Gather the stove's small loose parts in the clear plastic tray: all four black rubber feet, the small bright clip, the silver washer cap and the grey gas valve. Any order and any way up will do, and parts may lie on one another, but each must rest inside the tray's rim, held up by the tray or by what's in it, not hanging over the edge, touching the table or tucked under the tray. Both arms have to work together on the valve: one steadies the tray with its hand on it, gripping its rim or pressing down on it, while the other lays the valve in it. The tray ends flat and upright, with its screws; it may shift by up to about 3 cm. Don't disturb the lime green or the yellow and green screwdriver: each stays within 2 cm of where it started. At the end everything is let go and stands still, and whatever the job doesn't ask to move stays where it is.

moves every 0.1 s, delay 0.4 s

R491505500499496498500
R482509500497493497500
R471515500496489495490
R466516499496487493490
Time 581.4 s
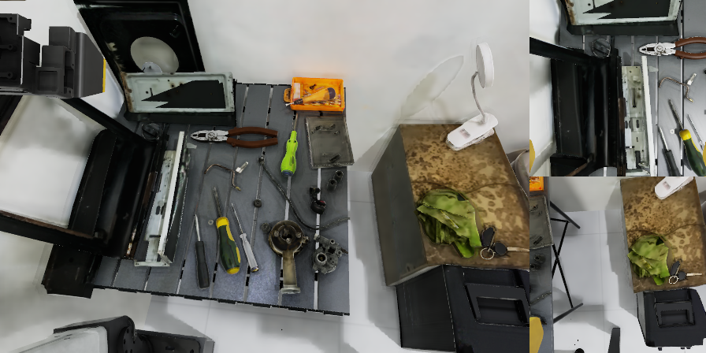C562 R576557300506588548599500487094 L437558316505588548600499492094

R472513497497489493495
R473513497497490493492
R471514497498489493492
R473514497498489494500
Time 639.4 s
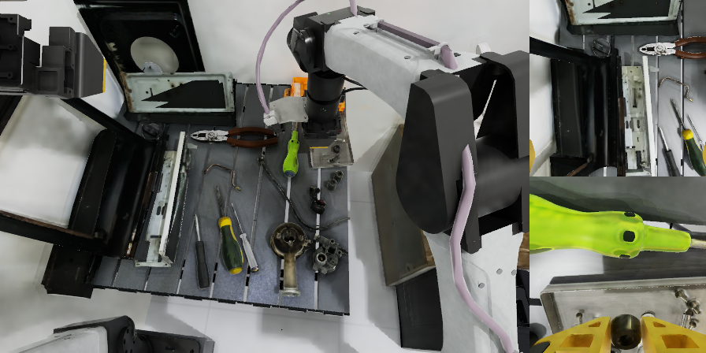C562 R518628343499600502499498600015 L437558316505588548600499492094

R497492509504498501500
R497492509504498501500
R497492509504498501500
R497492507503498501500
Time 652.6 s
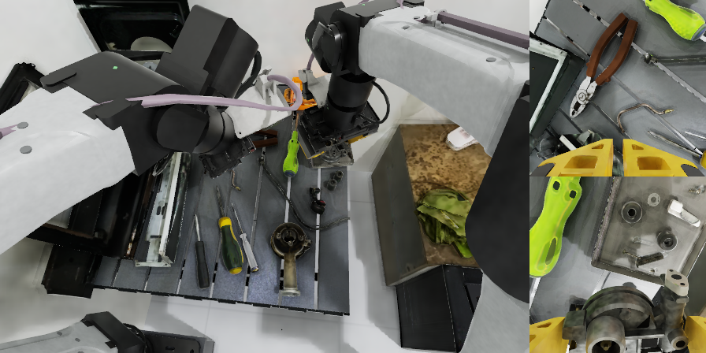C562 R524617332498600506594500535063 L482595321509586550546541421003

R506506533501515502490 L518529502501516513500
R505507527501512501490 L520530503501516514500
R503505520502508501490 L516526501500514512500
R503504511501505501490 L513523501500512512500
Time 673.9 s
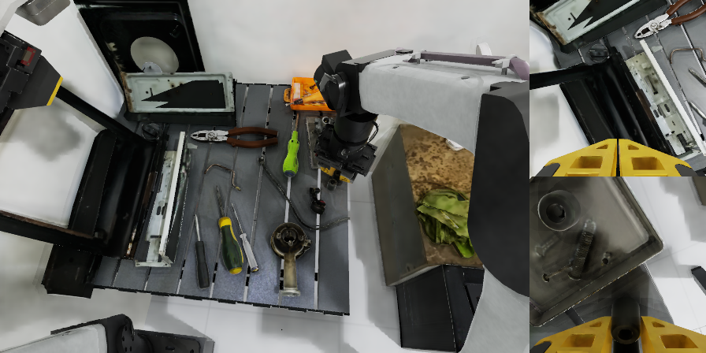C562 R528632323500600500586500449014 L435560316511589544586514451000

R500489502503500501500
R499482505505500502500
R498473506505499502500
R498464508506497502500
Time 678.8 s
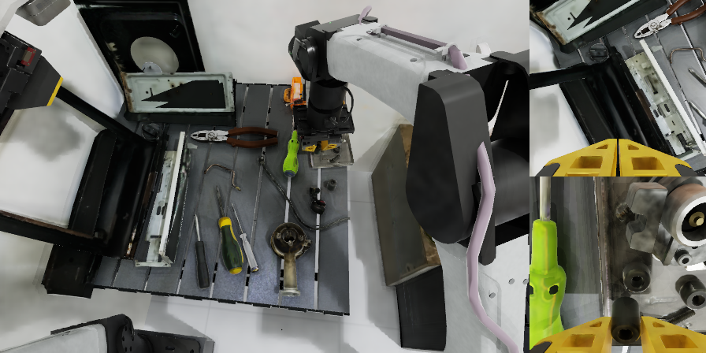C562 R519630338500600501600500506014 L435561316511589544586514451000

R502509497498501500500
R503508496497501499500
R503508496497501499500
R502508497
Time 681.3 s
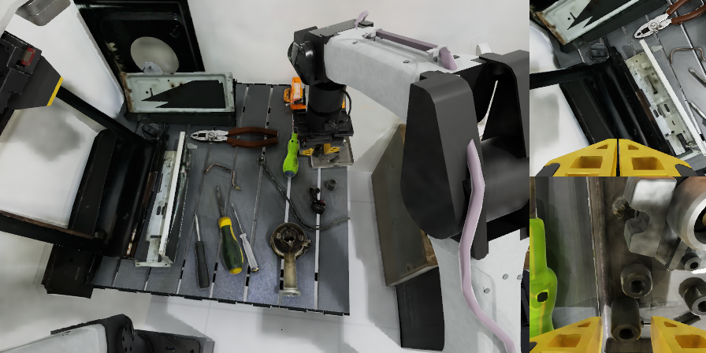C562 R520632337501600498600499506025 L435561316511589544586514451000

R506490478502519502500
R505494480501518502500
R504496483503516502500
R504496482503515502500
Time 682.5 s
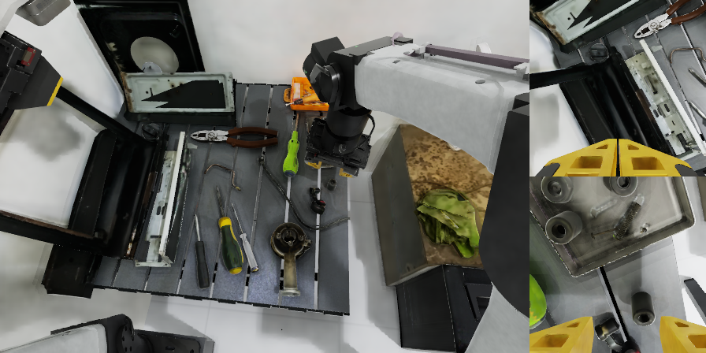C562 R524625323499600504594502465036 L435561316511589544586514451000

R500491496502503502500
R500492497502503502500
R500492497502502502500
R500492497502502501500
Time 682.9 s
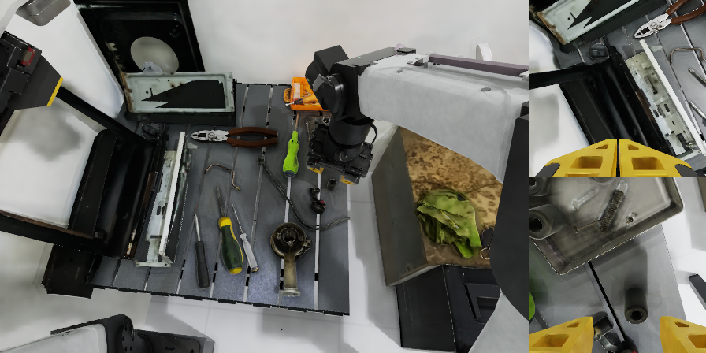C562 R525626321499600505591503459036 L435561316511589544586514451000

R499492498502502501500
R499496498
R500499498
R500501498
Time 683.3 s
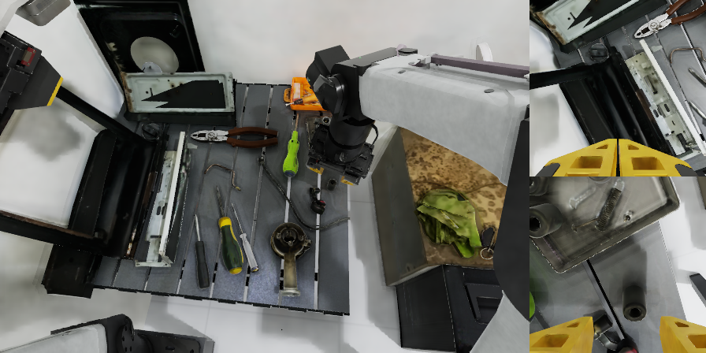C562 R525626320499600505591503458036 L435561316511589544586514451000

hold
hold
hold
hold
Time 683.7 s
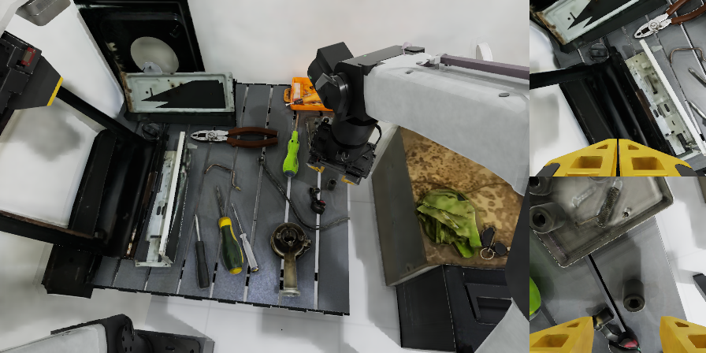C562 R525624320498600507590505456036 L435561316511589544586514451000

R499505500499500500500
R499509499498500499500
R500516497495500499500
R501523495493500498500
R502525494492500497500
R502525494492500497500
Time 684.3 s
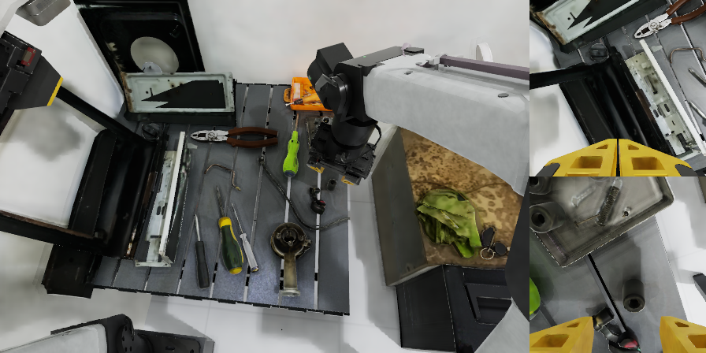C562 R525624320498600507590505456036 L435561316511589544586514451000

R502520495494500498500
R502517496495500498500
R502516496495500498500
R502516496495500498500
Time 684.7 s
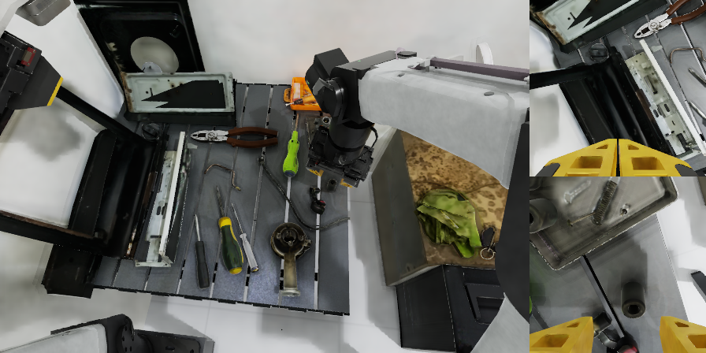C562 R525627319499600504590503456036 L435561316511589544586514451000

R502515496495500499495
R501514497496500499495
R501514497496500499492
R501511497496500499492
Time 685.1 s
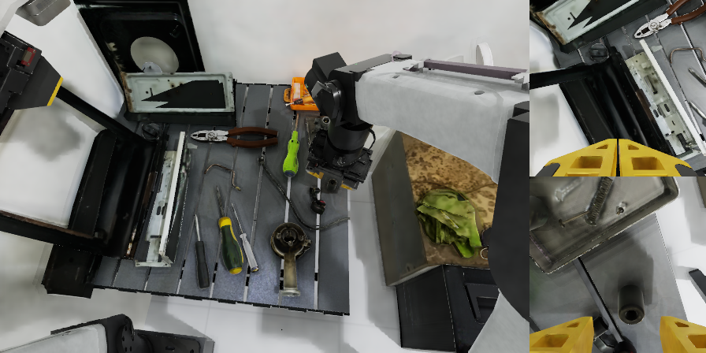C562 R525628319500600503590501456036 L435561316511589544586514451000

R501506498498500499492
R500502499499500500492
R500500500500500500492
R500500500500500500492
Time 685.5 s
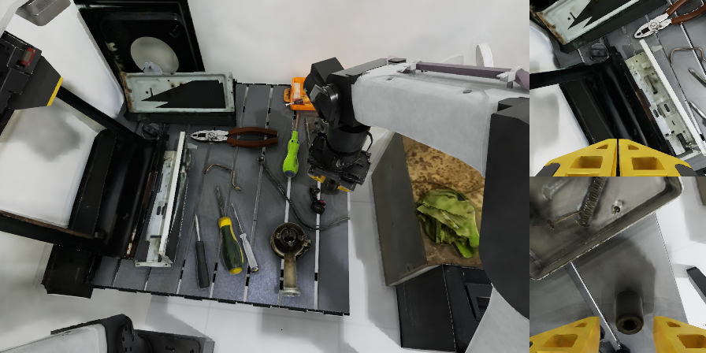C562 R525631318500600500590500456028 L435561316511589544586514451000

R500500500500500500493
R500500500500500500494
R500500500500500500495
R500500500500500500495
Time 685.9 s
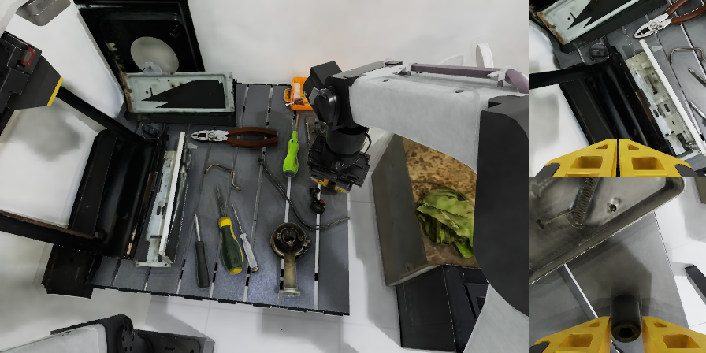C562 R525632318501600499590499456015 L435561316511589544586514451000

R500497501501500501506
R499495501
R499488503503500502500
R498481506506500502500
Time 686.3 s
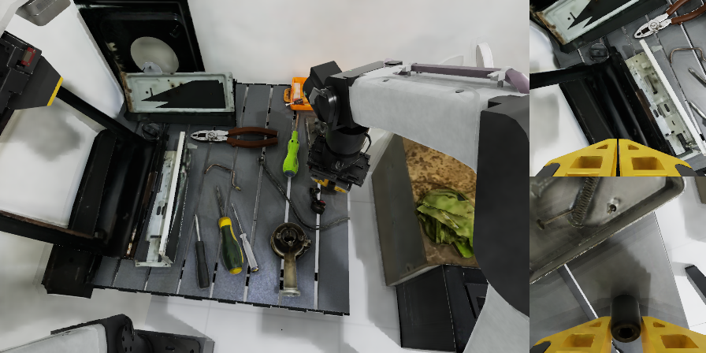C562 R525632318501600499590499456014 L435561316511589544586514451000

R498472508506501502500
R497464509506503502500
R496460515507510503500
R495459521508517504500
R496463524508522504500
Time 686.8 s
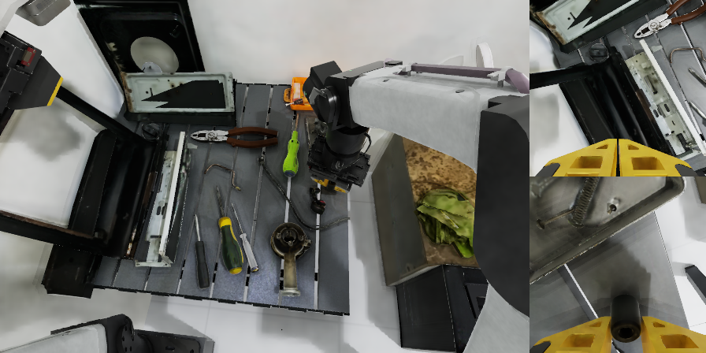C562 R525632318501600499590499456015 L435561316511589544586514451000

R497468526508525503500
R498475528507526503500
R501482529505527503500
R503492528503527502500
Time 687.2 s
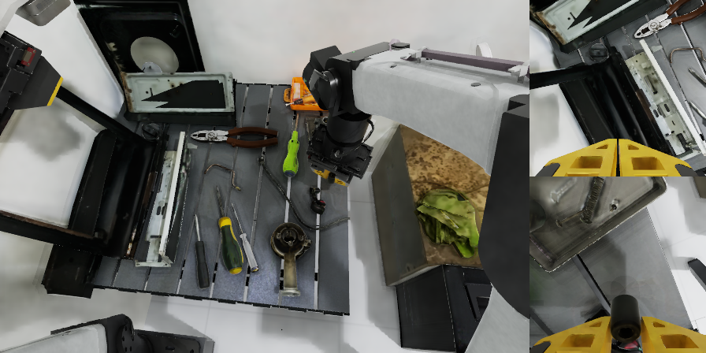C562 R524625319501600499586499449015 L435561316511589544586514451000

R503498526502527502500
R502497519502519502500
R502497517502518502500
R503497517502517502500
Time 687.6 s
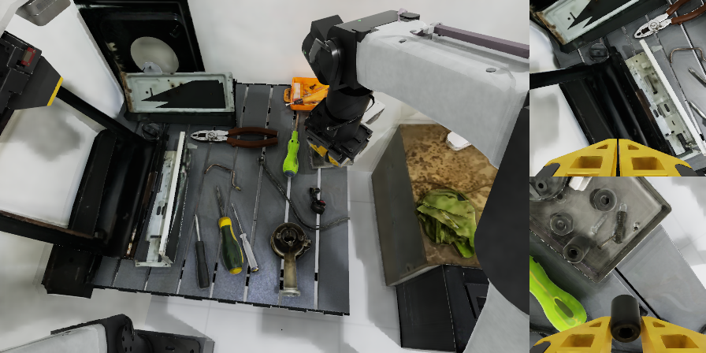C562 R523619327498600505571505430015 L435561316511589544586514451000

R502499518502516502500
R503499514502513501500
R502498513502511501500
R502498514502510501500
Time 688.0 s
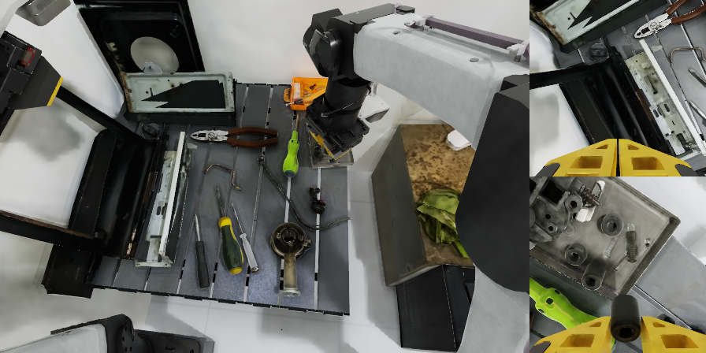C562 R523620331498600505558505419015 L435561316511589544586514451000

R503498515502510501500
R503500515502510501500
R503499513502508501500
R502497510502506501500
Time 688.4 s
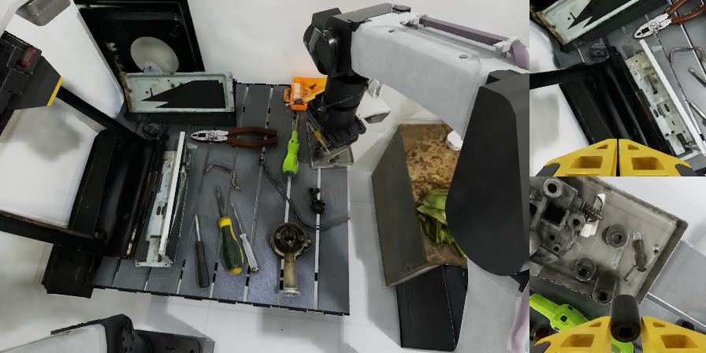C562 R523622334498600505547506412015 L435561316511589544586514451000

R502495508502504501500
R502494508503503500500
R502494508503502500500
R503494508
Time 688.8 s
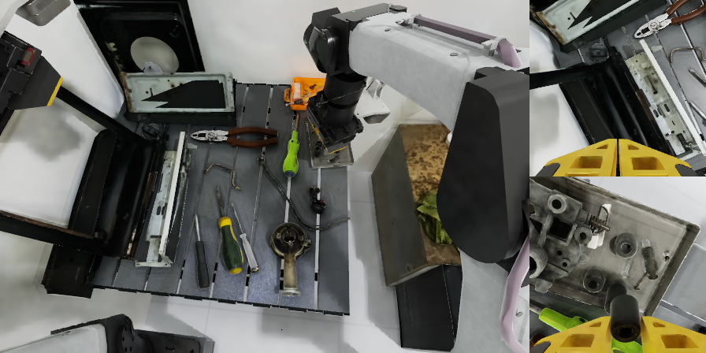C562 R523623336498600505540505408015 L435561316511589544586514451000

R503495506
R503497504
R502499502
hold
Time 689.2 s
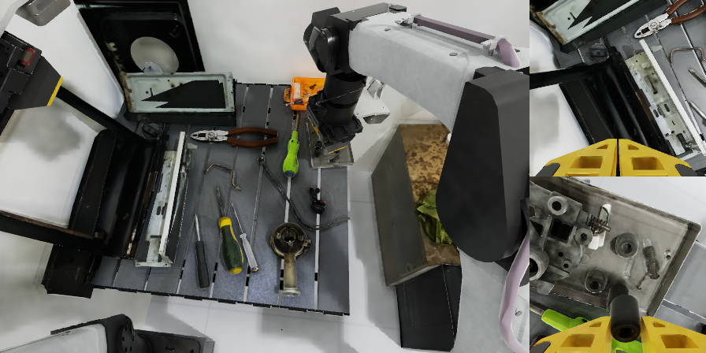C562 R523623336498600505538506408015 L435561316511589544586514451000

hold
hold
hold
R501502502
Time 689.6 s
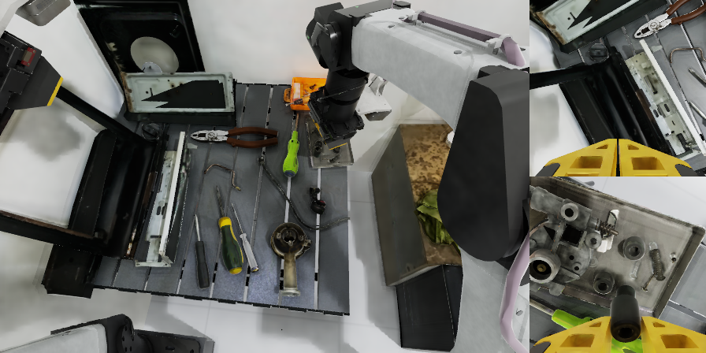C562 R523622338498600507537507407015 L435561316511589544586514451000

R501505503498500499500
R501505502
R501508501
R501508499498500499500
R501508499
R501509499497500499500
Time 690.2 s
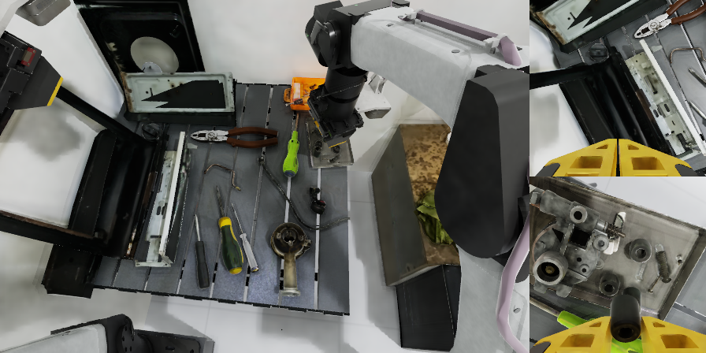C562 R523622339498600507537507407015 L435561316511589544586514451000

R501510498497500499500
R501509498
R501509497497500500500
R502510497497500499500
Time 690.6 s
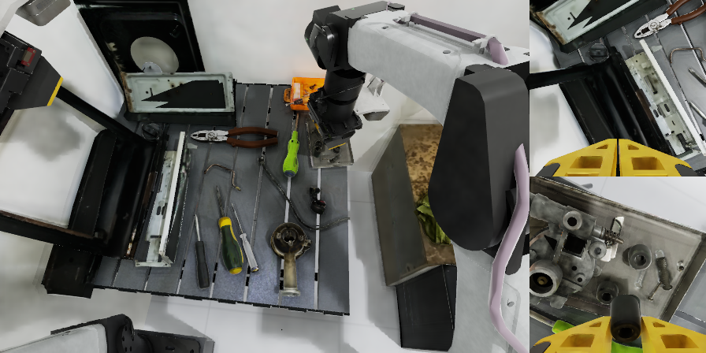C562 R524624339499600505537505407015 L435561316511589544586514451000

R501511497497500499500
R501511497497500499500
R501509497
R500507497
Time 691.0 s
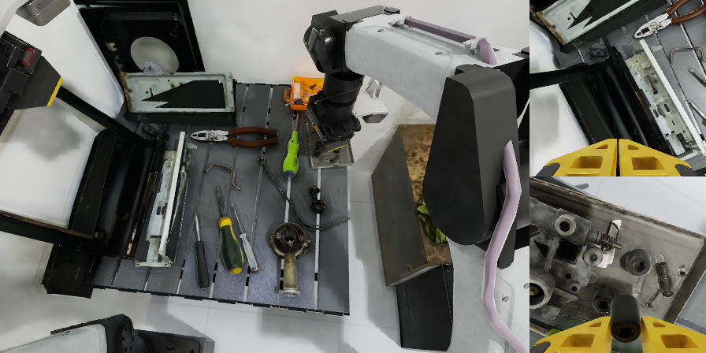C562 R524627339500600503537503407015 L435561316511589544586514451000

R501507497498499500500
R501509495497499499500
R501511495496499499500
R501511495496500499500
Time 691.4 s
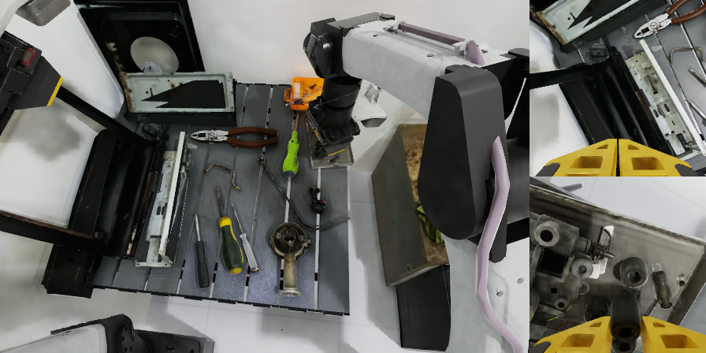C562 R524629339500600501537501407015 L435561316511589544586514451000

R501510497
R501509497
R501509496
R501509495497499499500
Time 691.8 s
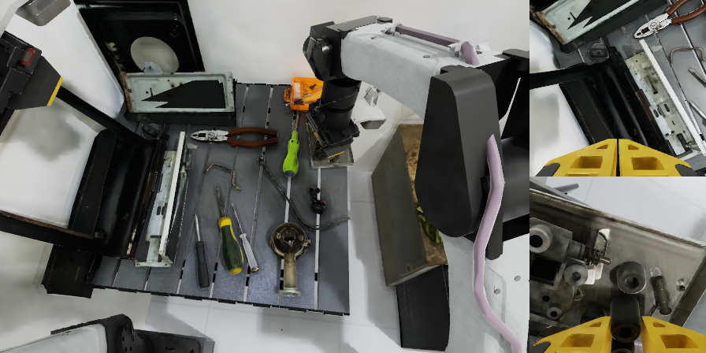C562 R524631338501600499537499407015 L435561316511589544586514451000

R501509495497499499500
R501509496497499499500
R500500500500500500500
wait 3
R500500500500500500514
R500500500500500500511
R500500500500500500505
hold
hold
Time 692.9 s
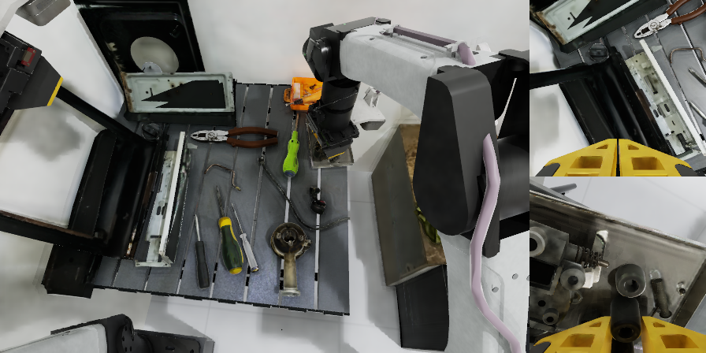C562 R524632338501600499537498407017 L435561316511589544586514451000

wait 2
R500498500
R500495501501500500500
R499488503503500501500
R499481504505500502500
R499472505505500502500
R499462505504500501500
R498457507507493501500
R498459509510486501500
R499463505509480500500
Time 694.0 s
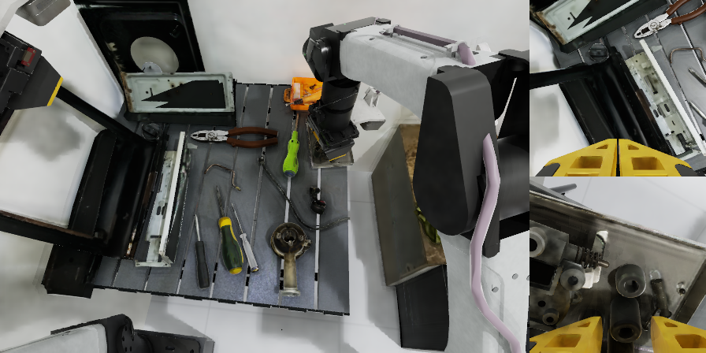C562 R524632338501600499537498407025 L435561316511589544586514451000

R499463503509475500500
R500462502510473499510
R500461501510472499510
R501463498509472497517
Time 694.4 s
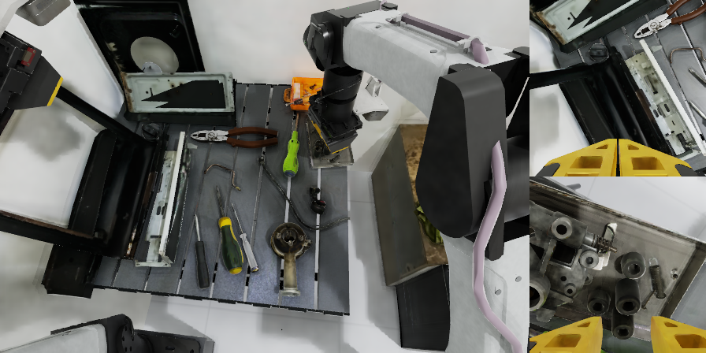C562 R525626339501600500542500409025 L435561316511589544586514451000

R502468496508471496512
R502471494507471496518
R501472493507471496512
R500470494507471495517
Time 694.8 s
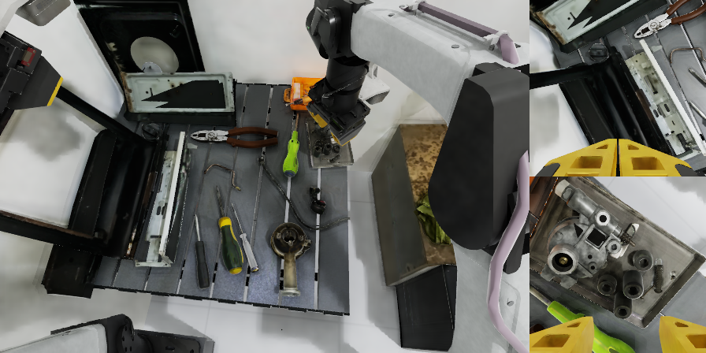C562 R525619340501600506559504419035 L435561316511589544586514451000

R500469493508470495512
R500470493508470495518
R500470492507470494512
R499471492507471494517
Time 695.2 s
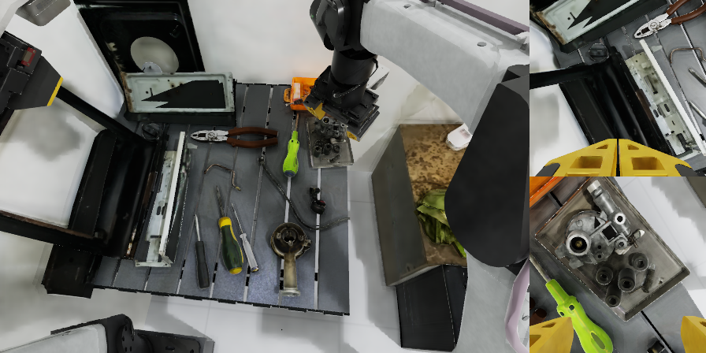C562 R527613340503599512579505439062 L435561316511589544586514451000

R499471492507471493512
R498477492505478495506
R498482494504485497500
R497486494503491499500
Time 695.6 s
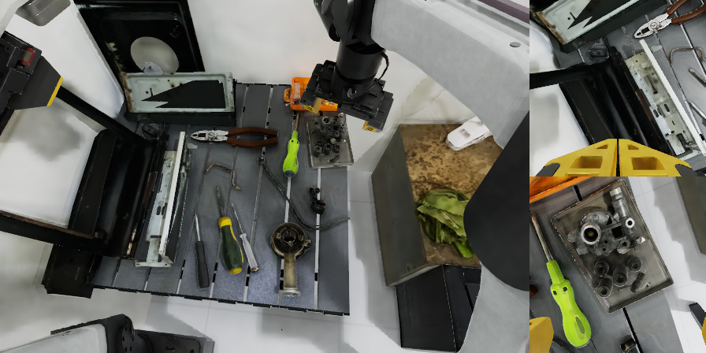C562 R528608340503598517591504459082 L435561316511589544586514451000

R497488494503494500500
R497488494503496500500
R497487494503496501500
R497487496503497501500
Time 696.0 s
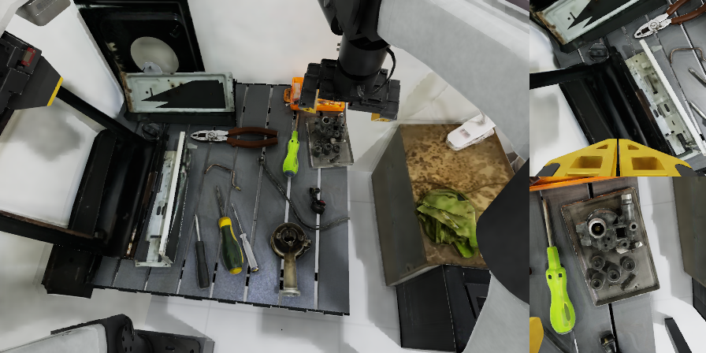C562 R528604339505598521598500480093 L435561316511589544586514451000

R497492498
R498499499
R499503499
R500503500
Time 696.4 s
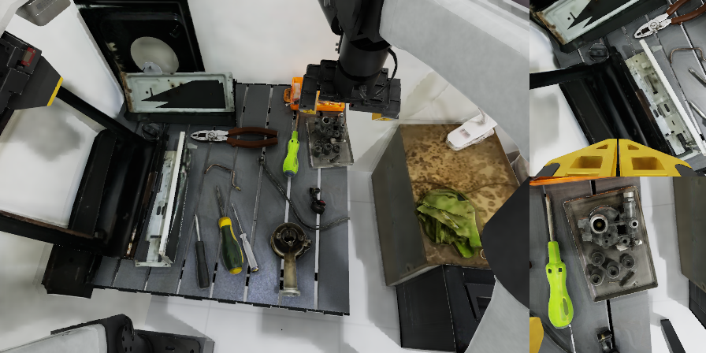C562 R528603338504597522598500483093 L435561316511589544586514451000

R499502500
hold
R499502500
hold
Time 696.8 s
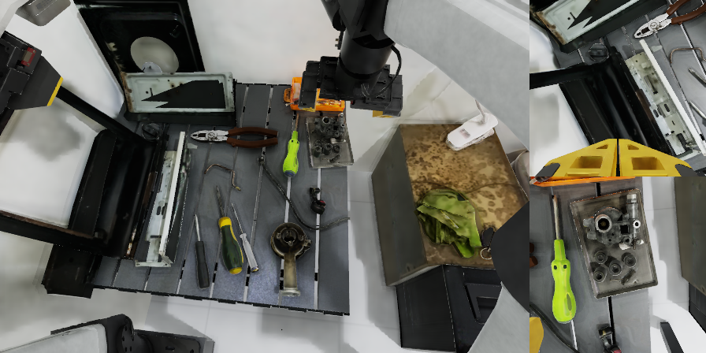C562 R528600338504597524599500484093 L435561316511589544586514451000

hold
hold
hold
hold
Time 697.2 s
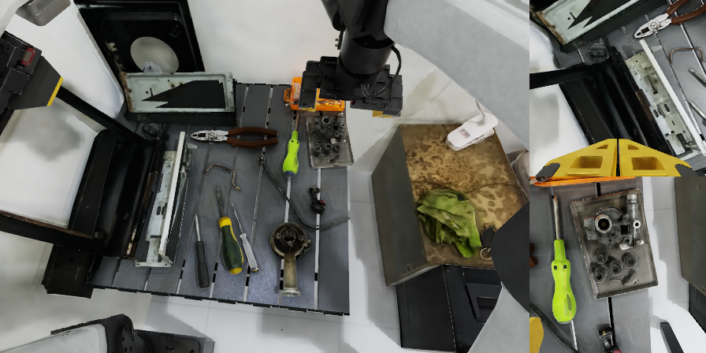C562 R528600338504597524599500485093 L435561316511589544586514451000

hold
hold
hold
hold
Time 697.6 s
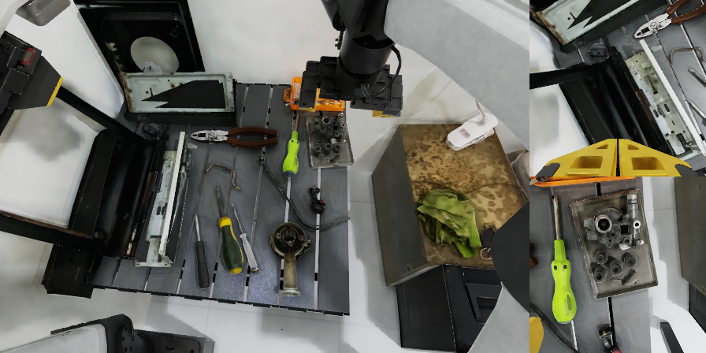C562 R528600338504597524599500485093 L435561316511589544586514451000

hold
hold
hold
hold
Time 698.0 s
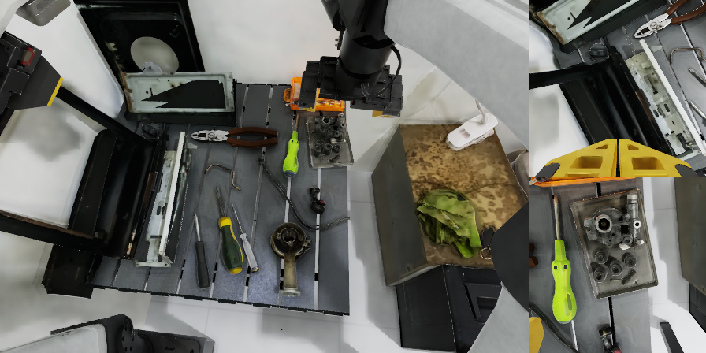C562 R528600338503597524599500485093 L435561316511589544586514451000

done
